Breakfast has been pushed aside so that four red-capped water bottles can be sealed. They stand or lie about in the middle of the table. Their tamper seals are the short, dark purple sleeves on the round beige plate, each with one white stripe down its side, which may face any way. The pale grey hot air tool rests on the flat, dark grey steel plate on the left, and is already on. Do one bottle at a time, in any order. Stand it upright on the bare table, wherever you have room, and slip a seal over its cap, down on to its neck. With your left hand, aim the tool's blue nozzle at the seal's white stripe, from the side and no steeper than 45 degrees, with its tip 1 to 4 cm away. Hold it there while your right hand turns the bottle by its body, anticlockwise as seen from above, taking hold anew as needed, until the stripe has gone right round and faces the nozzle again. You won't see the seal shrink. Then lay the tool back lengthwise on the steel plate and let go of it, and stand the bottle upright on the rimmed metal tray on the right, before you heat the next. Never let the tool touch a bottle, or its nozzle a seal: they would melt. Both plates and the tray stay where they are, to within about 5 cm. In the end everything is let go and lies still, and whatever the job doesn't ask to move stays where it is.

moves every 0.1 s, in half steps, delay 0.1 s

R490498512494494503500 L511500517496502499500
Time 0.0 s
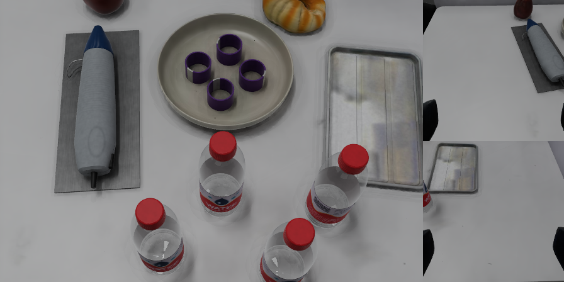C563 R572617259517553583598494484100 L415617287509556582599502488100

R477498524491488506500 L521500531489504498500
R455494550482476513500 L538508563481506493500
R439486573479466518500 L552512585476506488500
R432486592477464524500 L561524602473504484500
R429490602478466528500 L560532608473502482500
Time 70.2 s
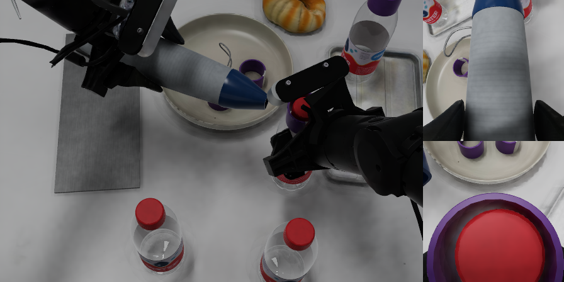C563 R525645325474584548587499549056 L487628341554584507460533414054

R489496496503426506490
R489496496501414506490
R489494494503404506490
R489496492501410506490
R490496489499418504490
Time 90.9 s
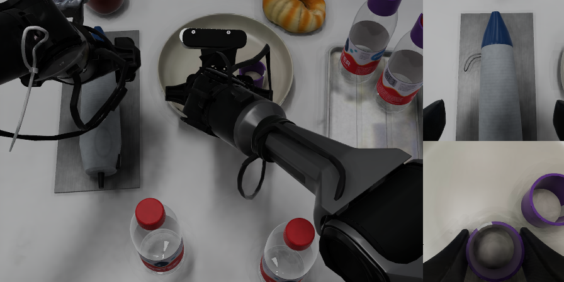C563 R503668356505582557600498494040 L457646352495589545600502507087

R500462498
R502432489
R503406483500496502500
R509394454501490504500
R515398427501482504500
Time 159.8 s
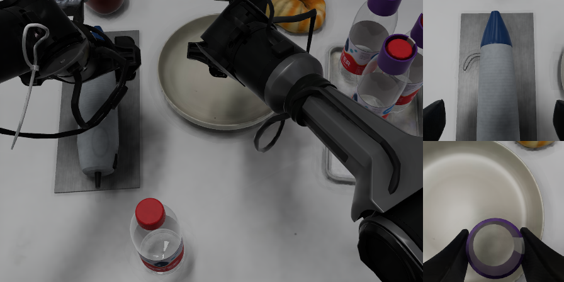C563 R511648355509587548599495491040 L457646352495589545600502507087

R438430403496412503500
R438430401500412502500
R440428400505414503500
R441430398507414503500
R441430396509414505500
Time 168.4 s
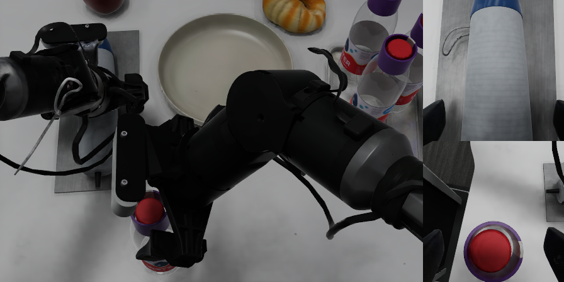C563 R481631294446584492494506600084 L457665351494589545600502509087

R501524504502554502500
R501526504505568503500
R501528504507582503500
R503530508509588503500
R505526507509580503500
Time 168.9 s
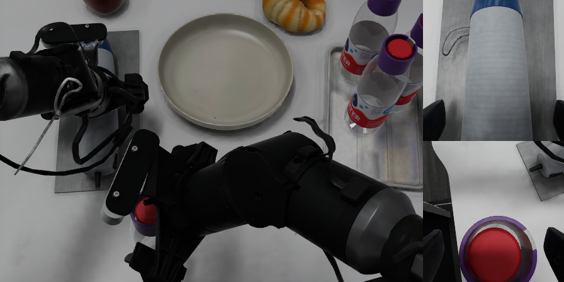C563 R481638294449585515535505593084 L457665351494589545600502509087

R503514508507560505500
R503512506507554505500
R501508504507542505500
R500514502505548505500
R502522502505552503500
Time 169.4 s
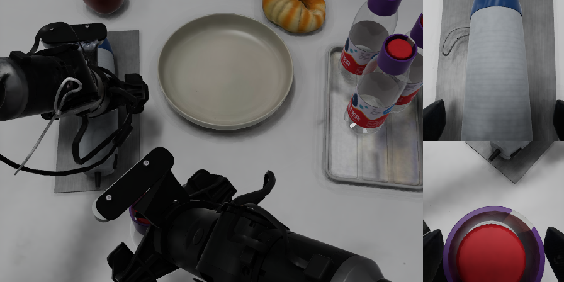C563 R482641296461583540572500570084 L457665351494589545600502509087

R506526499502548502500
R510522500502540498500
R508512501502524498460
R506504499502512498460
R502498500502504500466
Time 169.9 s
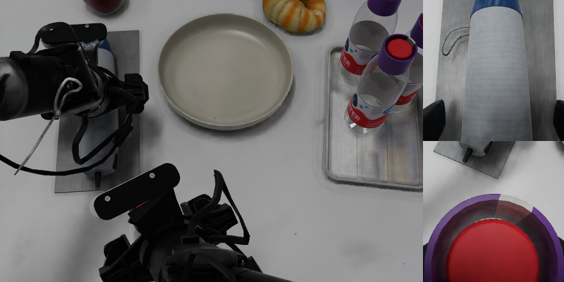C563 R483645296473582550588500547063 L457665351494589545600502509087

R502500500502500498480
R500500500502500500480
R500500500502498500480
R495456505505500505490
R492414511508500509490
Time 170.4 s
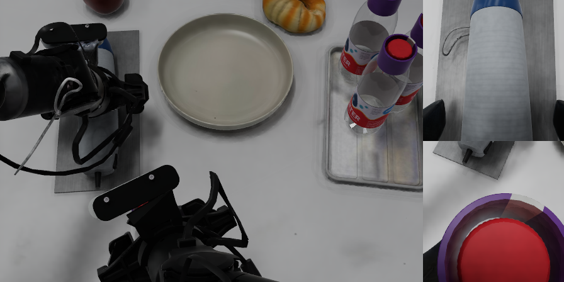C563 R483645296473582551589500546056 L457665351494589545600502509087

R495404509503490508490
R499402506501480506490
R508424501499462504490
R518442501496450503490
R532458497498442502490
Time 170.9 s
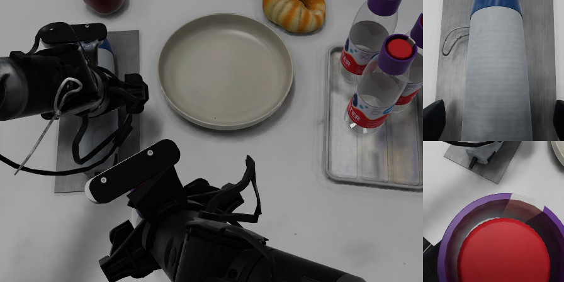C563 R485635296470584545583500556056 L457665351494589545600502509087

R537468492500438502490
R539474488503436506490
R538474486505434507490
R540478485508434513490
R542480483511434517490
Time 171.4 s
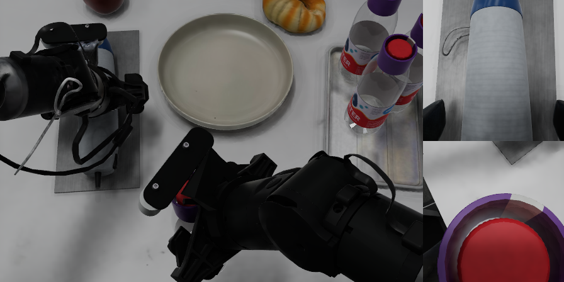C563 R495634294457588523552503586056 L457665351494589545600502509087

R536486486513442520490
R528488487514448524490
R514500502515468520490
R504510514517484516490
R499512518514498510490 L500500500500500500460
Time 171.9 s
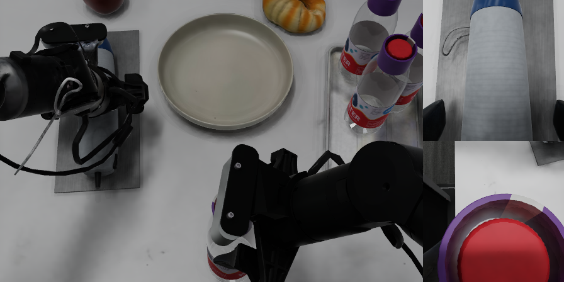C563 R503637291443582508517503599056 L457665351494589545600502509087

R497512521511504506490 L500498500500500500460
R497508517507506505490 L500498500500500500460
R496508513505506505490 L500500500502500500475
R496508511505504505490 L500500500502500500476
R497506509505504505490 L502500500500500500476
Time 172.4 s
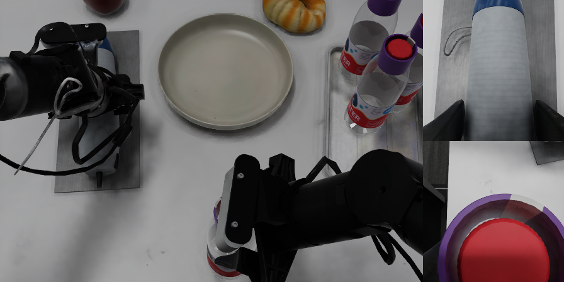C563 R503642292442581509516500599056 L457665351494589545600502510054

R497502509505504505490 L505468507504504499490
R497498509503504506490 L510434515510504496490
R502506502500502500490 L511412504506514499490
R507516493495500497490 L512392496506522499490
R505508491496498499530 L515396469503546504490
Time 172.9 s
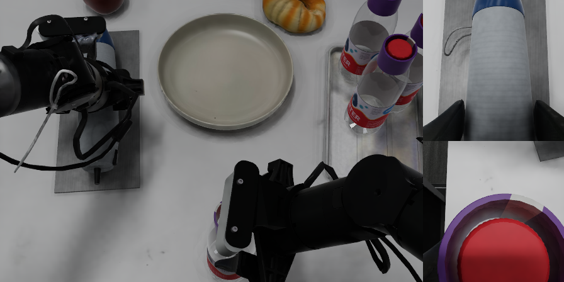C563 R503645292442581509516500599056 L458660351496589545600502506054

R503500491498498500530 L518408447499564506490
R503502495500518500522 L522422432501582508490
R504502497498538500500 L524432423503590508490
R506502501500564500500 L524438423509594505490
R509502505500576498500 L525438425514596502490
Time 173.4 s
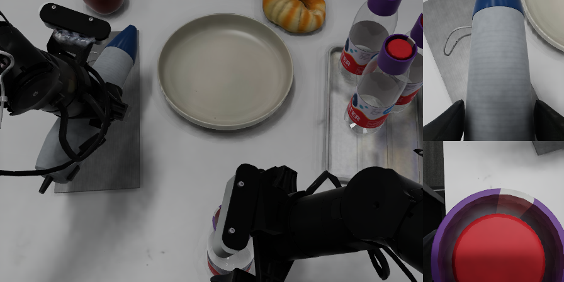C563 R503645291444582514527502596085 L460647338511591539591506459054

R507500505502560500500 L519450454514564500490
R511500504502552500500 L518448461520564497490
R507496503504548501500 L513458480517540495490
R508500499500546500500 L515452467522556497490
R506498501502546502500 L513458480517538495490
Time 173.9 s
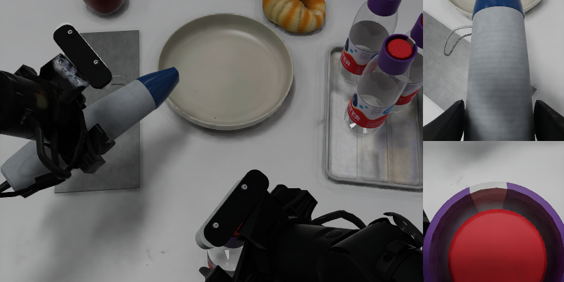C563 R504646292457583534563501578085 L463641326528590533561510421054

R503494504505540505500 L511464492515524496490
R502496502503546504500 L509460482515536496490
R504498501502544502500 L506464487513530494490
R509500503502564502500 L508454472517554495490
R507498507502578500500 L506450465514572498490
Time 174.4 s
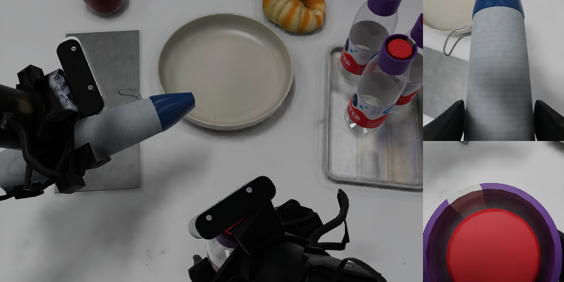C563 R505646292470582548585500553085 L464638321536588529539515409054

R509496507502588502500 L507444456510592500490
R513496506504582499500 L507446456506594499490
R513500504502574498500 L506448461504592497490
R512500502502554498500 L507462468501574496490
R510500498502540498500 L508472472501558494490
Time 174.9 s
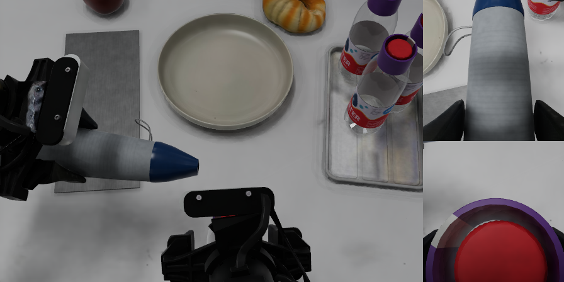C563 R505645294499581558600500502085 L464631313546589506481516403054

R510502496500524498500 L513482478499538494490
R507502495500512498500 L519488481499528494490
R505502495500506498500 L518490487499516494490
R505502495 L515488492501508494490
R506502497 L514484496501504494490
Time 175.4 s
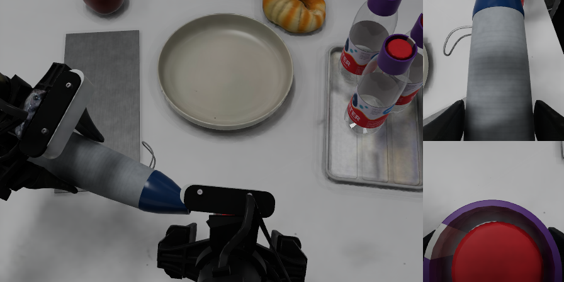C563 R505645294507581558599500489085 L465631310546589495460515409054

R504500497 L512484496501504494490
R504502497 L512484496501502494490
R504502497 L512484496501502494490
R506502497 L512484496501502494490
R506502497 L510484496501502494490
R506502497 L510484496501502494490
R506500497 L510486496
R506502497 L508486497
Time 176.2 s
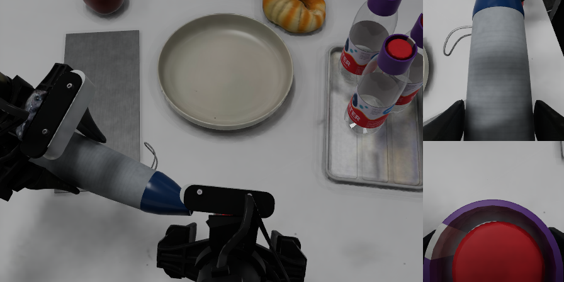C563 R505645294507581558599500489085 L465631310547588494460515410054

R504502497 L508486497
R504502497 L506486497
R504502497 L508486499
R504500497 L508486499
R504500497 L506486497
R504502497 L506486497
L506486499
L508486497
L506486497
L506486499
L506486499
R499500496 L507486495
R497500494 L509486492
R495500495498500500460 L511486490
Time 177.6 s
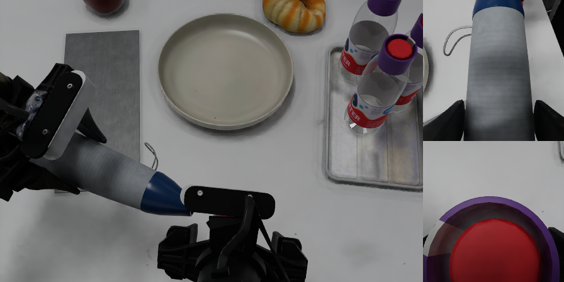C563 R506645293508581558599499488085 L466631310547588494460515410054

R496500499498500500460 L511486490
R498498500500500500465 L509486491
R498498502500500500479 L507486493
R498494500500484500480 L505488495
R496490501500468500480 L506488497
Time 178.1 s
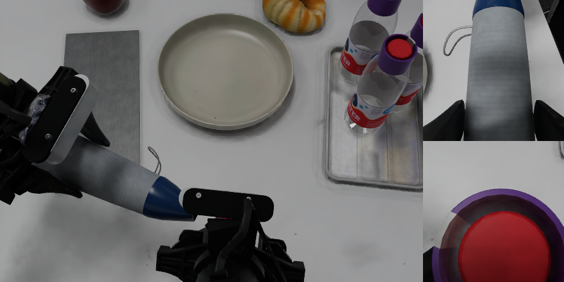C563 R505645293508581558599499488056 L466631308547588494459515410054

R494490501500442500490 L506488497
R490492504500424502490 L506488497
R488492504502404502490 L506488497
R484492503505392503490 L504488497
R485496494501406504490 L504486497
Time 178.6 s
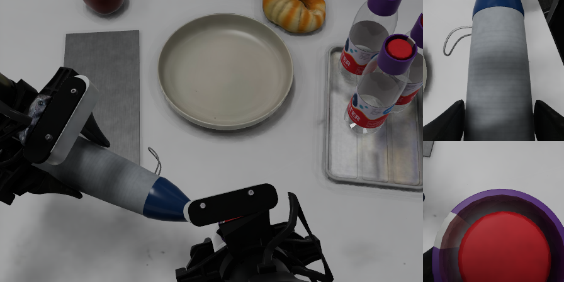C563 R506645293484583554595498531056 L466630308547588493459515410054

R481490495503420506490 L504488497
R487496492501436504490 L504490499
R487496492503444506490 L504492499
R487492496505454507490 L504492499
R491496497503452506490 L504492499
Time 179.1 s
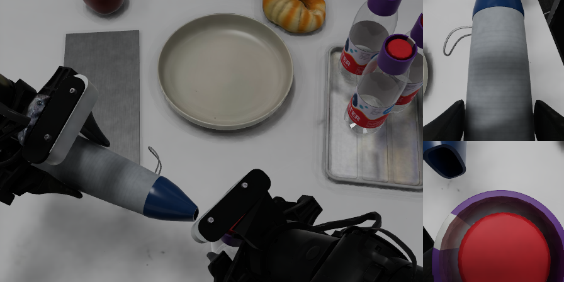C563 R505645292460584537568499574056 L467630308547588494459516410054

R492494499503450508490 L504492499
R491494497503426506490 L504492499
R489494496503408506490 L504492499
R487492494503396506490 L502494500
R491494493503398506490 L500496500
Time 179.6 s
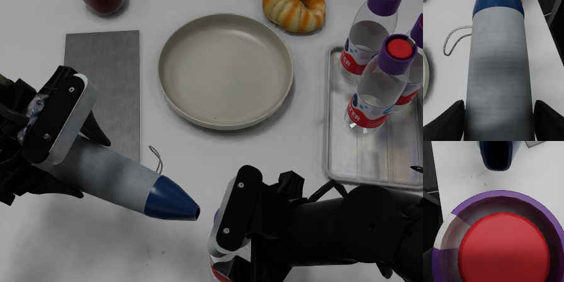C563 R503645291446583514526501597056 L467629308548588494459516410054

R494494491501404504490
R498494490501416504490
R503496491500424502490
R503496493500442502490
R503496493500456502490
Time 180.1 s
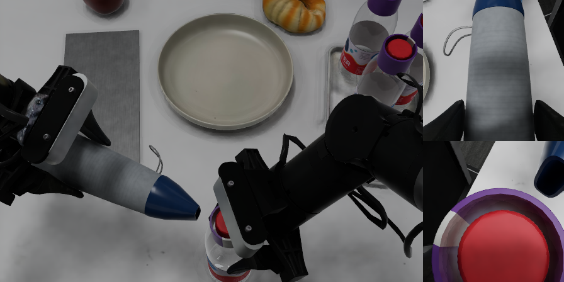C563 R502645290446582479466502594056 L467629308548587494459517410054

R503496495500476502490
R501496496500488502490
R502498498498496500530
R502498498498498500530
R500498500500520500522
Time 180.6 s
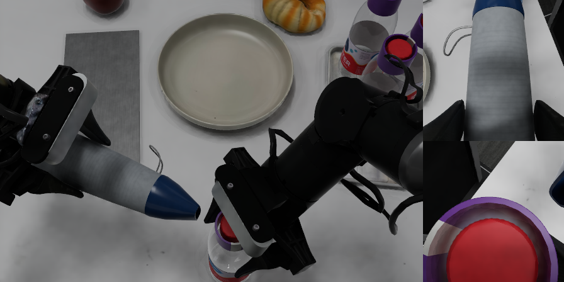C563 R503645289449581471453502588072 L467629308548587494459517410054

R499500506500544500500
R500500510502576502500
R496498515502600502500
R497496517504616501500
R499494520504626501500
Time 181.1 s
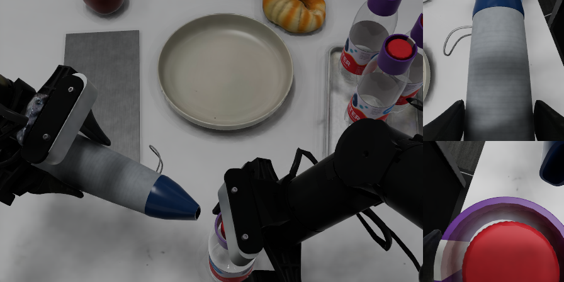C563 R503646289443582493492503600085 L467629308548587494459517410054

R505498521504616499500
R505494521505592503500
R511498518506568499500
R509496517506554501500
R503490516509546505500
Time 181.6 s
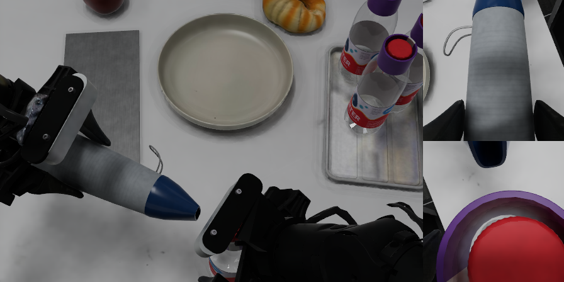C563 R503647290454584529556502583085 L467629308548587494459517410054

R502492510507544503500
R499490508507546505500
R500486512507540507500
R504492510505552503500
R501492508505550503500
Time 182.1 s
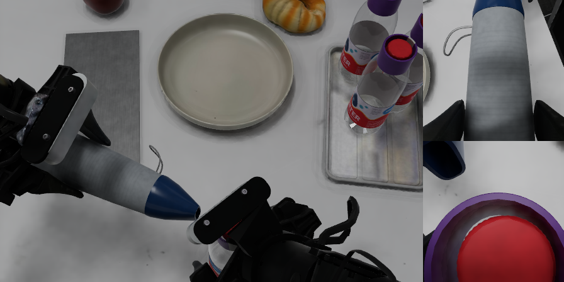C563 R504646291466583544579500561085 L467629308548587494459517410054

R502492510505570503500
R502492512507582503500
R504492512505586503500
R508494509504582501500
R507494507504562499500
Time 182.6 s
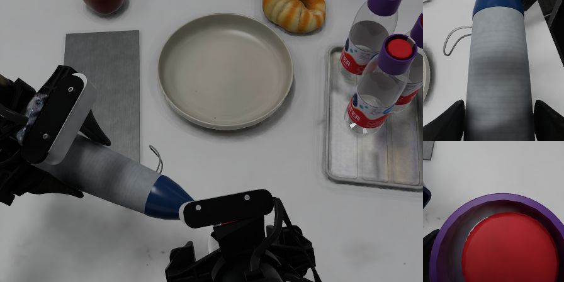C563 R505646292493582557599499513085 L467629308548587494459517410054

R505496503502546500500
R504498501500526500500
R500498500500512502500
hold
R496498501
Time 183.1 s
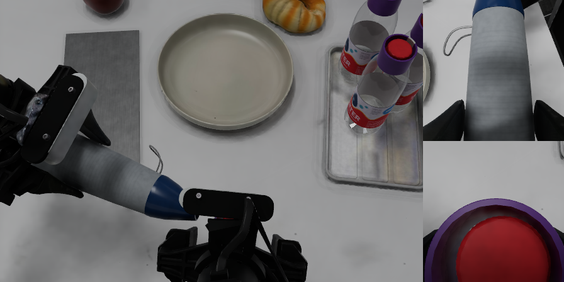C563 R506645293508581558599499488085 L467629308548587494459517410054

R498498502
hold
hold
hold
R498498502
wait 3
R500498500500500500460
R502498498500500500460
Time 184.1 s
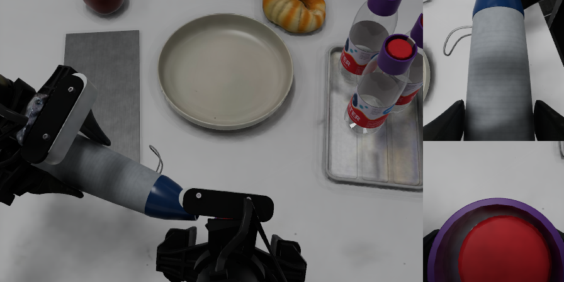C563 R505645293508581558599499488078 L467629308548587494459517410054

R502498498500500500465
R502500498500500500481
R502494498500484500481
R500490498500468500481
R498490498500440500490
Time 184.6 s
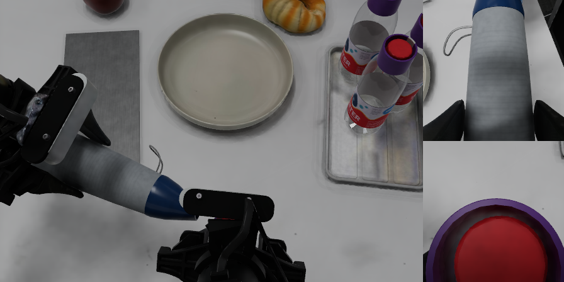C563 R505645292506582557600499491055 L467629308548587494459517410054

R494492501502422500490
R490492502504404501490
R486492498504394501490
R487496492500406500490
R485490494505418503490
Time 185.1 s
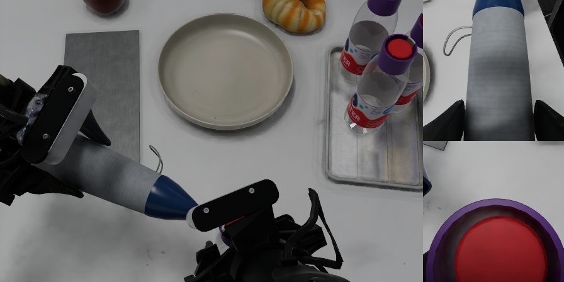C563 R506645293477583551590498544055 L467629308548587494459517410054

R490496489500436502490
R491496491501444504490
R489492494503454508490
R493496493503452506490
R491494495503448508490
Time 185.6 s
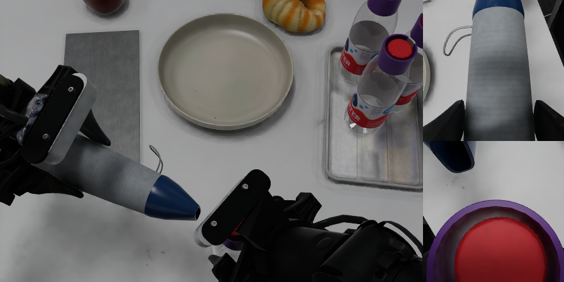C563 R504645291458584534563500578055 L467629308548587494459517410054

R491494495503426506490
R489494494503408506490
R489492492503396506490
R490494489501398506490
R492494489501404506490
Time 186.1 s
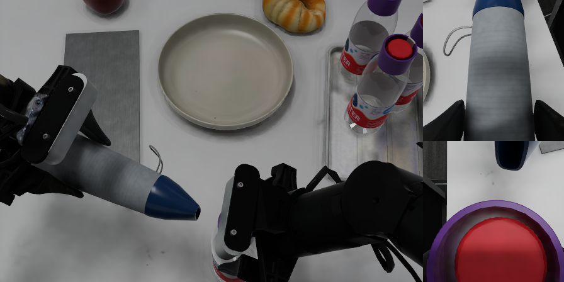C563 R504645291444583505511501599055 L467629308548587494459517410054

R496494488499416504490
R498494488500424502490
R500496488498442502490
R502496488498458502490
R502496488498476502490
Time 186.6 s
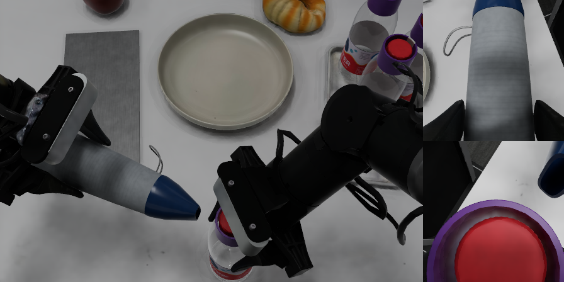C563 R503645291448582476459501591055 L467629308548587494459517410054

R500496490498488502490
R500496490496494501531
R501496492496496501531
R499498494496520501522
R498502498498544500500
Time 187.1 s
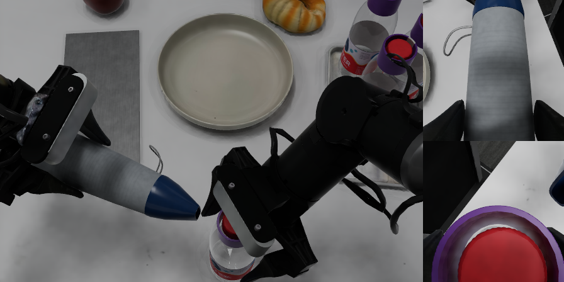C563 R503645290449581472453501588083 L467629308548587494459517410054

R498502502500576502500
R497500507500598502500
R498498511500616502500
R498496512500626502500
R504500514502616500500
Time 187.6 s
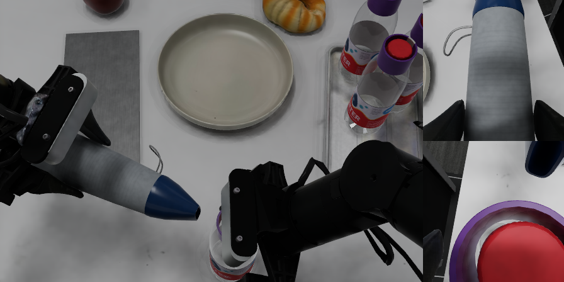C563 R503645289444582503509502600084 L467629308548587494459517410054

R504496515503592504500
R510502513502568502500
R509500509504554501500
R503494508507546503500
R503496504505544503500
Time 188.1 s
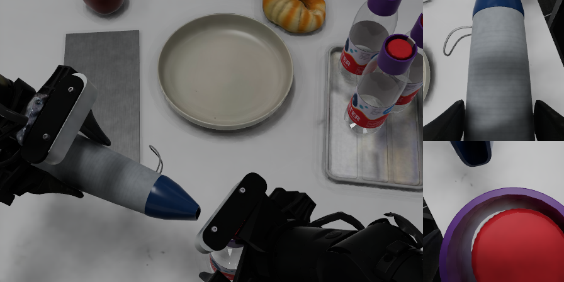C563 R504646291457584533562501579084 L467629308548587494459517410054

R501494504505546503500
R499492506505540505500
R505496503503552504500
R503498506504550501500
R505498507504568501500
